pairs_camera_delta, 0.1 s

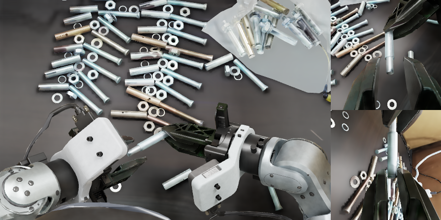R 8 32 693, -88 -20 44, -13 -77 -62, 10. L -41 55 669, 70 -23 68, 53 80 -27, 25. Camera 759, 0 -31 -95

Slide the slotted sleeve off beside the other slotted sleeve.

R: grip=-10 | L: position x=+5 y=-3 z=+4 rotation rx=+0.3 ry=+0.1 rz=-0.4 grip=-1
